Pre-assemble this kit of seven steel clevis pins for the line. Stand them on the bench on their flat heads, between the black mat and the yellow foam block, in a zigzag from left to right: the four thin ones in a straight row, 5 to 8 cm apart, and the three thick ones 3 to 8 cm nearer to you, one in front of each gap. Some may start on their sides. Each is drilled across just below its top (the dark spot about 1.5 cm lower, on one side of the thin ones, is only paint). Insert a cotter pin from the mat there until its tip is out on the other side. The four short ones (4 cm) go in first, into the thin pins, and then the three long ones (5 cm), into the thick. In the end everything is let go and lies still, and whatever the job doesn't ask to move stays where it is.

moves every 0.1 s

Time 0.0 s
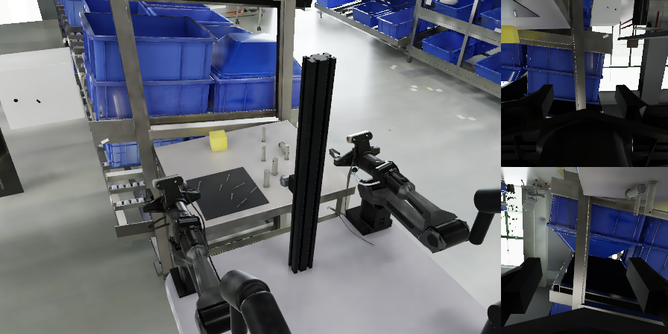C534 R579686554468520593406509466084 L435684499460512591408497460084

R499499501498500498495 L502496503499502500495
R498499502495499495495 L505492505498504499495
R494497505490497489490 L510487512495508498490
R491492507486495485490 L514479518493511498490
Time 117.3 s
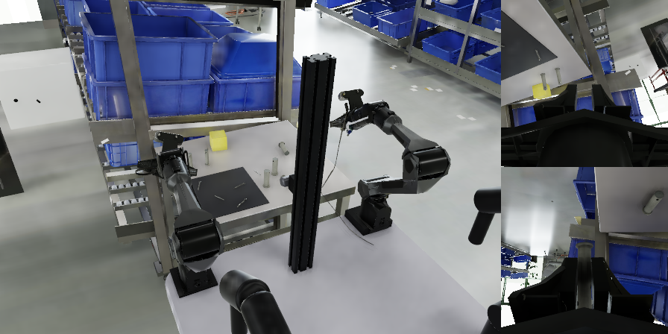C534 R580671568484562577403505476013 L437677508477566571404471496019

L520517515475532514500
L523519514476533513500
L525519513477534512500
L527520511478535511500
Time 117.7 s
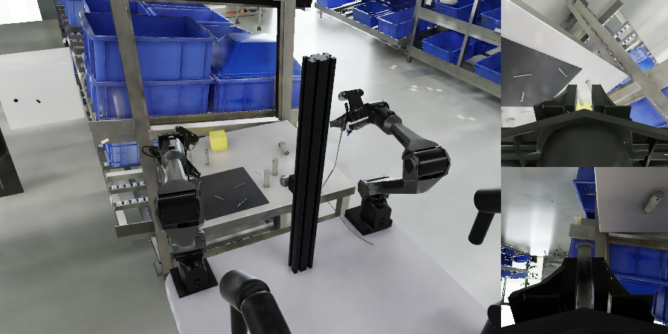C534 R580671568484562577403505476013 L444682516490580559417461540019

L528520509479535511500
L530521507479536510500
L531522504479537509500
L531521501480538508500
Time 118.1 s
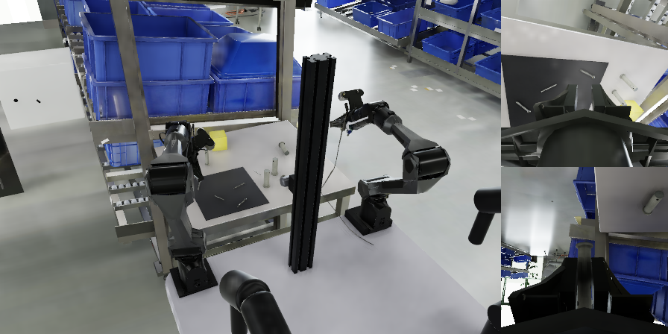C534 R580671568484562577403505476013 L452689521499590544442463573019

L532522498480538507500
L534523495480539507500
L534523493480539506500
L535526490480540505500
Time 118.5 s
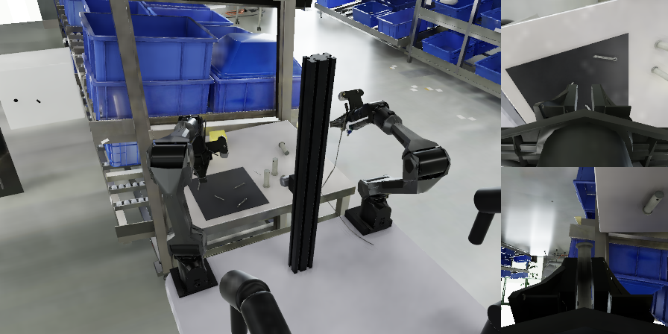C534 R580671568484562577403505476013 L463698526506596526484475595019

L534528487480540504500
L532528483481537504500
L528526480482533503500
L520517478485525502500
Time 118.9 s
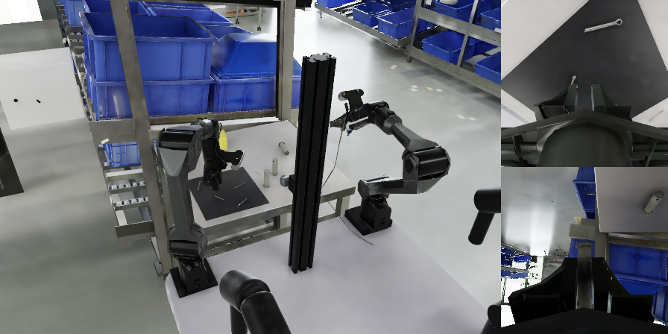C534 R580671568484562577403505476013 L474711528508599507530491595019

L513509476487518501500
L506500476490510501500
L502494475492504501500
L500491475492501500500
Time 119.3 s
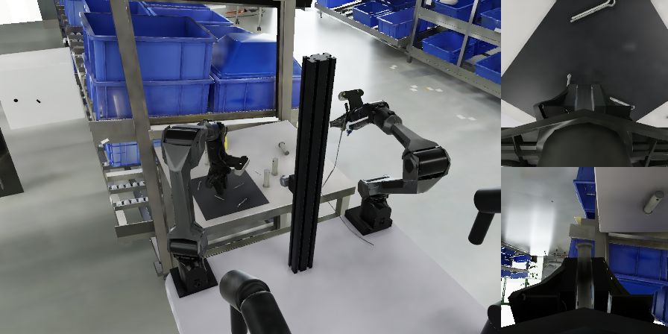C534 R580671568484562577403505476013 L477714528508600502540495591019

L498490475493501500500
L498490475493501500500
L498490475493500500500
L498492477493500501500
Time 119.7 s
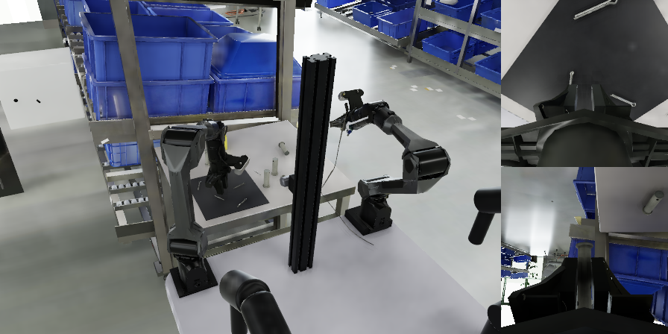C534 R580671568484562577403505476013 L477713527508600501540496591019

L498495480493500501500
L498498484494500501500
L498500490496500501500
L499501495
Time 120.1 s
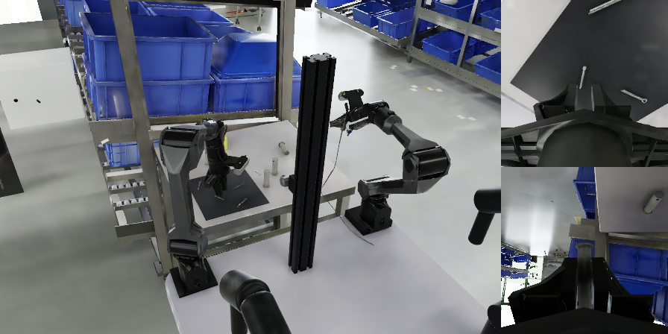C534 R580671568484562577403505476013 L477711523507600497541500591019

L500501498
hold
hold
hold
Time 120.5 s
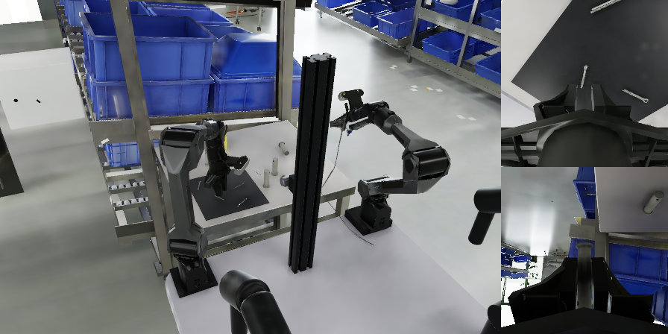C534 R580671568484562577403505476013 L477711522507600496541501591019

hold
L500502500
L500504500
L499509501
L499513502
L500515503
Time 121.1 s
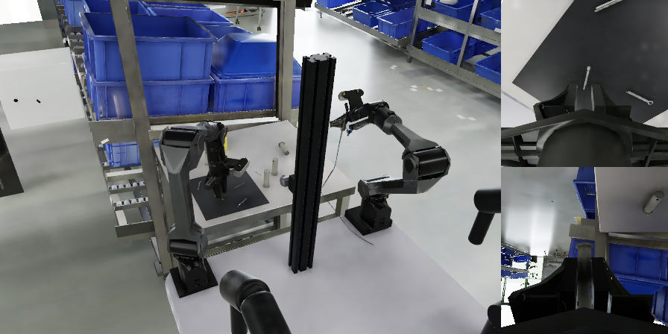C534 R580671568484562577403505476013 L476713521507600495541502591019

L500517504
L500515505
L500513505
L500509505
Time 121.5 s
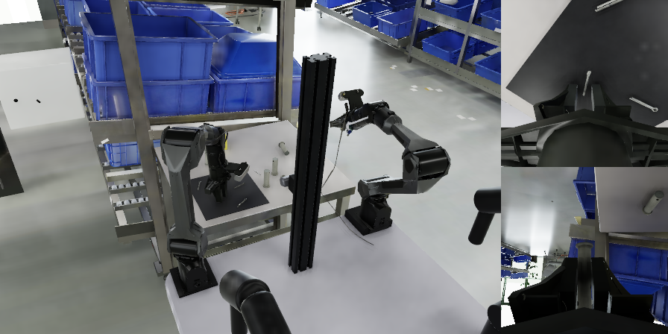C534 R580671568484562577403505476013 L477717521507600495541502591019

L499507504
L499505504
L499505504
L499505504
L499505504
L499505503
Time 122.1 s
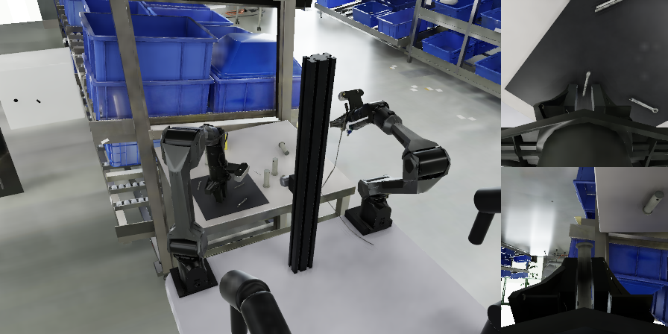C534 R580671568484562577403505476013 L477717521507600495541502591019

L499505502
L499504502
L499505501
L499505501
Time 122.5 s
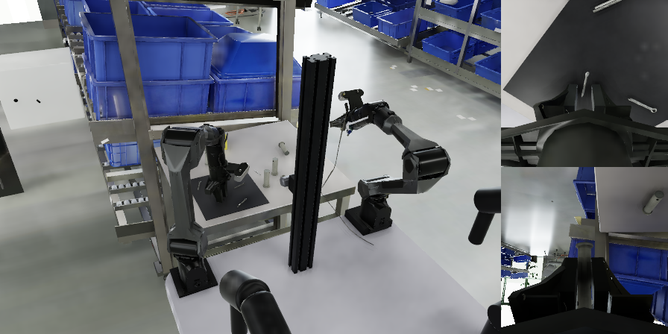C534 R580671568484562577403505476013 L477717522507600496541501591019

L499504501
L499504501
L499504500500500500495
L499504500500500500495
L499504500499500500491
L498504499499500500492
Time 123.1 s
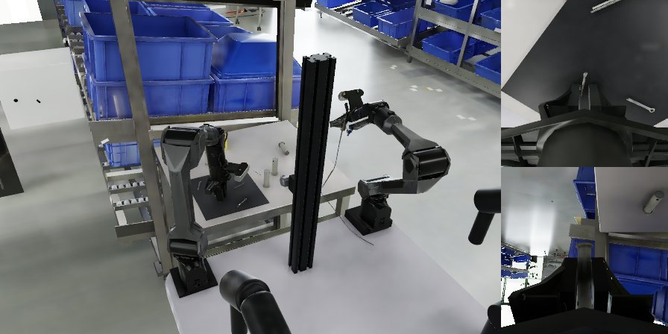C534 R580671568484562577403505476013 L477717522508600497541500591009

L498504499499500500494
L499504498499500500495
L499504498
L499504498
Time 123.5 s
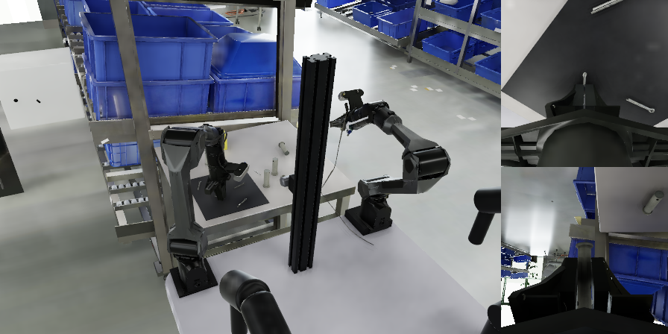C534 R580671568484562577403505476013 L477717522508600497540500591002

L499504499
L499504498
L499503498
L499502498
L499498499499499501500
L499493500499498501500
L500484505501491500500
L500475509502485500500
L500466516504475499500
L499461520506467499500
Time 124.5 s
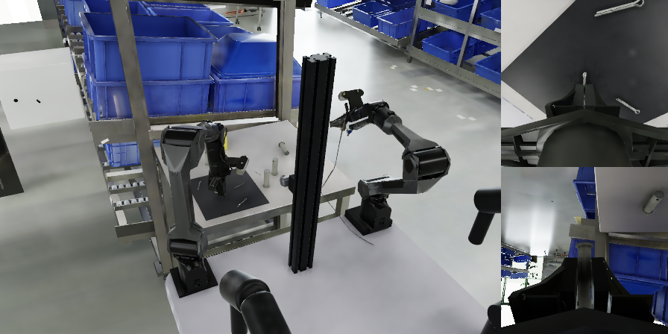C534 R580671568484562577403505476013 L477713525509600499523499597002

L498462523507462498500
L498466524506459498500
L497474525504458498500
L497480526503458498500
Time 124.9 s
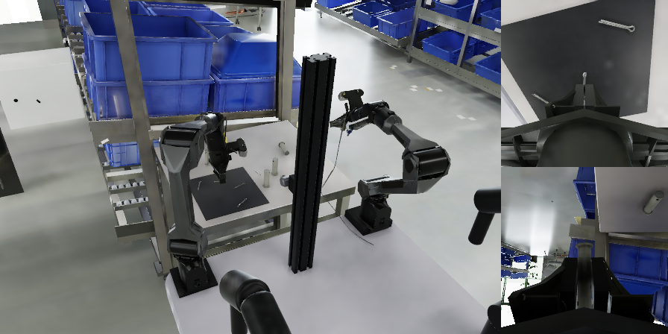C534 R580671568484562577403505476013 L478706533509599507478496597001

L497491527501458498500
L497498527500458498500
L497505526499460498500
L498509526499462499500
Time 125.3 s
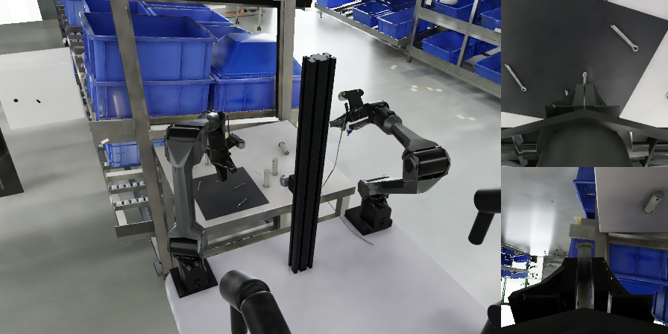C534 R580671568484562577403505476013 L477710540507600504437501577001

L498510522500470500500
L498509520501477500500
L498504517504486500500
L498500514505493500500
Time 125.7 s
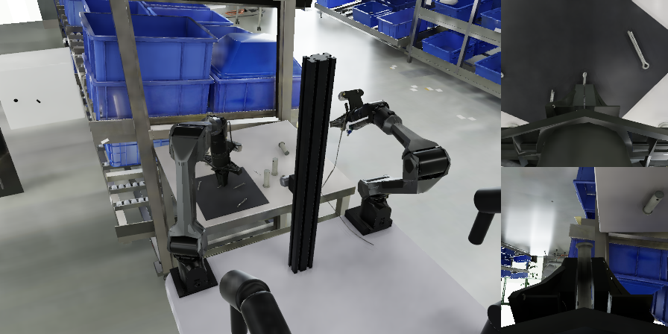C534 R580671568484562577403505476013 L477717544505600501420504560001

L498496512506497500500
L498495510505498501500
L497495508505499501500
L497494507504499501500
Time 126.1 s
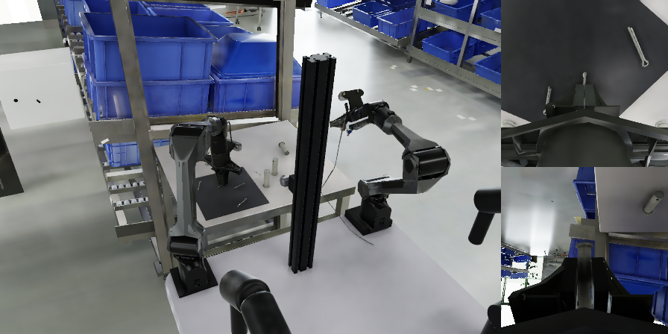C534 R580671568484562577403505476013 L477717545506600503419503558001

L497494506504500501500
L497495505503500501500
L497494506504500501500
L498495505503500501500
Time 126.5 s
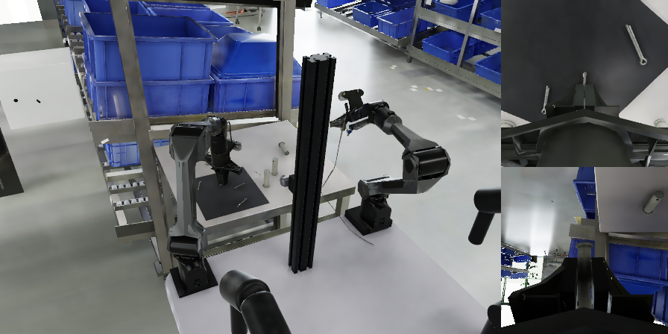C534 R580671568484562577403505476013 L477717546505600504419501559001

L498495503
L499495502
L500496501
L500496501
L500496501
L500496501
L500496501
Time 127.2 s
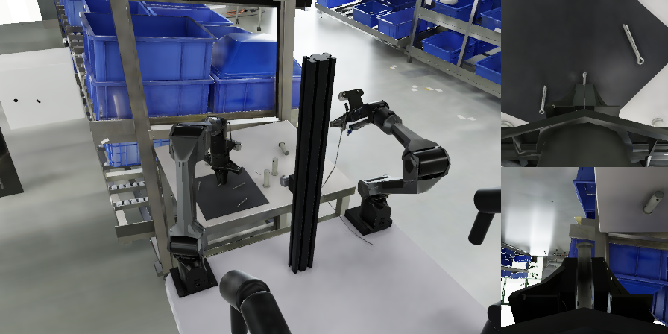C534 R580671568484562577403505476013 L476717546504600505419500559001

L500497501
L501497501
L501498500
hold
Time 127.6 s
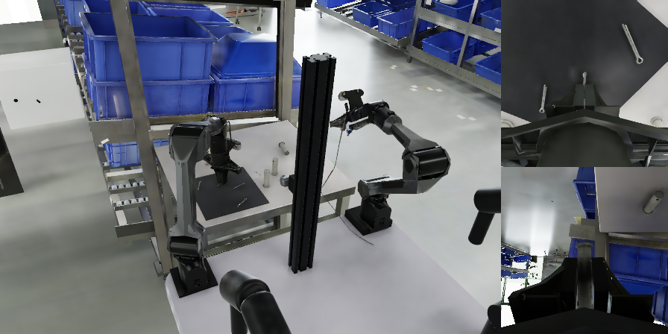C534 R580671568484562577403505476013 L476717547504600506419500558001

hold
hold
hold
L501500500500500500519
L500500501500500500519
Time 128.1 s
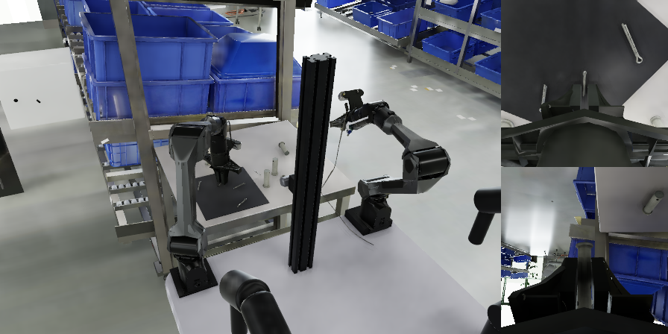C534 R580671568484562577403505476013 L476717547504600506419500558013

L500500500500500500511
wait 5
L501500500
L500499500
L499493500501499500500
L497487500
L487475496505494499500
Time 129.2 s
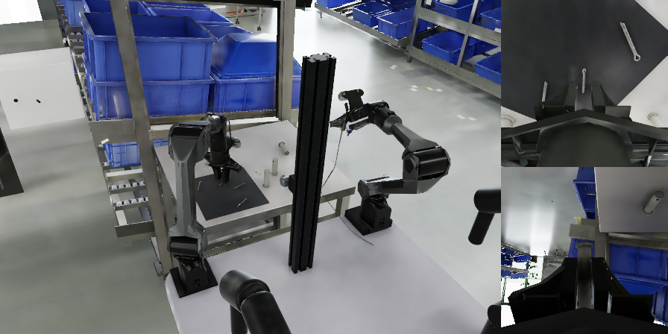C534 R580671568484562577403505476013 L476714547505600508418499558019

L477465493508490498500
L462458485513483497500
L453457477516478496500
L449461468519475496500
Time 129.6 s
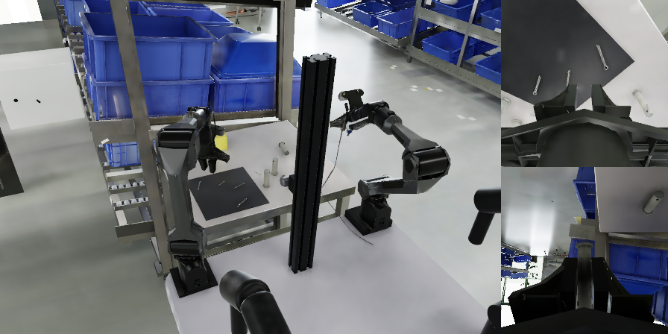C534 R580671568484562577403505476013 L465700542505598520410496544019

L449463467523473496500
L452469464524473497500
L455474463525473498500
L460481462525474498500
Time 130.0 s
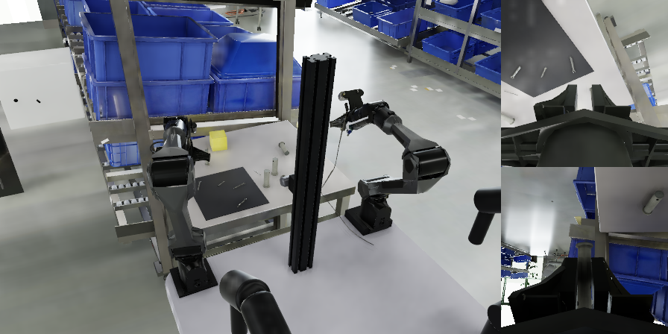C534 R580671568484562577403505476013 L447686525497588548401491509019

L463485462526474499500
L468491464526475500500
L472494465526475501500
L475498468527475501500
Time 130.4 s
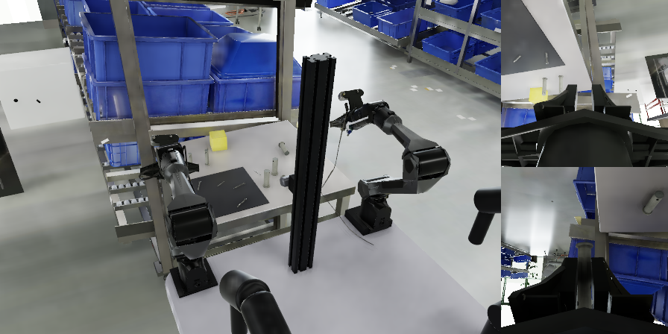C534 R580671568484562577403505476013 L438682510482574565402493481019

L476501470527476502500
L478503476525479504500
L480503481522481505500
L484501491517486504500
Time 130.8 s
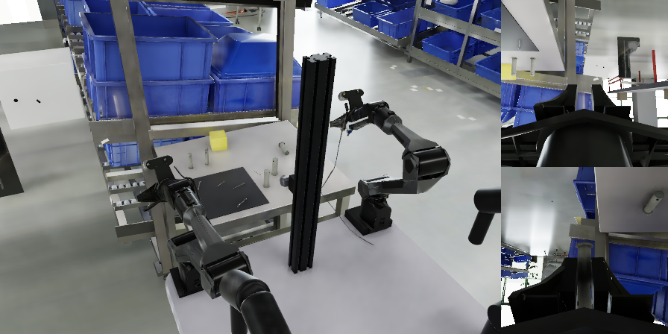C534 R580671568484562577403505476013 L432685496459552575412499453019

L487498497514490503500
L490495504509495502500
L492493508506497502500
L493492509504499502500
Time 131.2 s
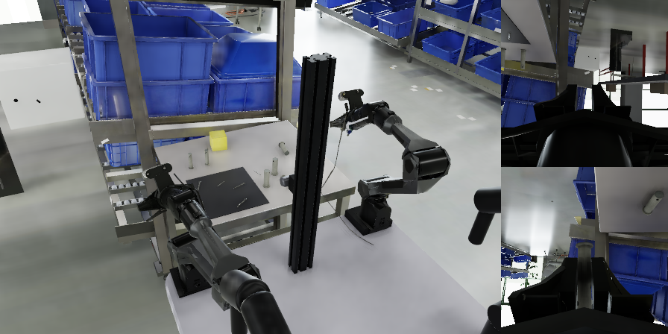C534 R580671568484562577403505476013 L431686494455546576415503448019

L493492509503499502500
L493493510502500502500
L493493510
L493494509
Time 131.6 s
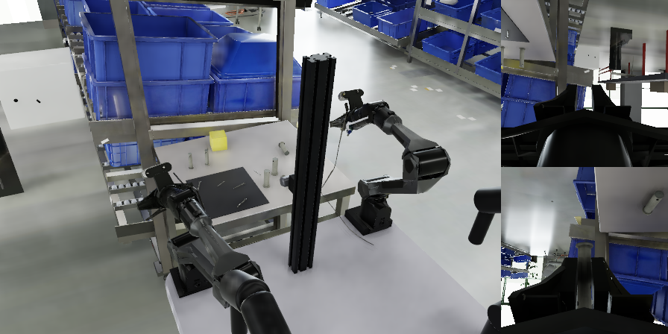C534 R580671568484562577403505476013 L430685495454545577415502448019

L495494506
L497495504
L498496502
L499497501
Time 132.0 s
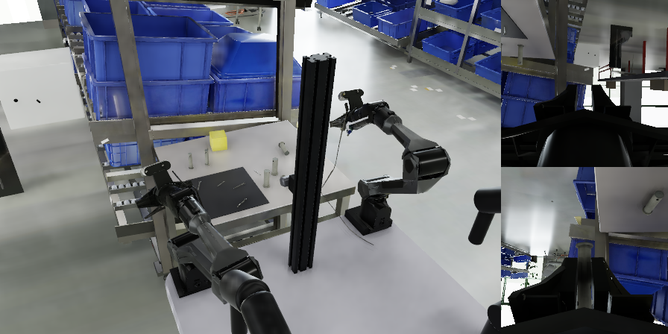C534 R580671568484562577403505476013 L429684496454544577415502448019

L499498500
hold
hold
hold
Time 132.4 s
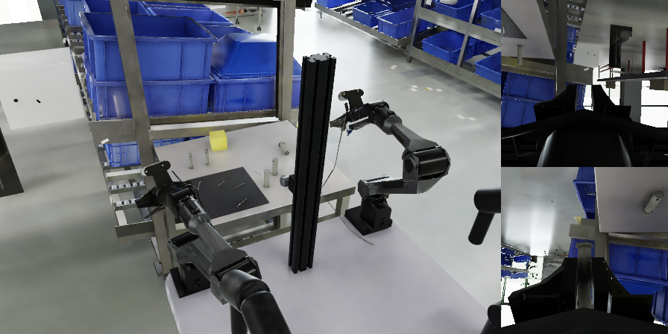C534 R580671568484562577403505476013 L429684496453544577415502447019

hold
hold
hold
hold
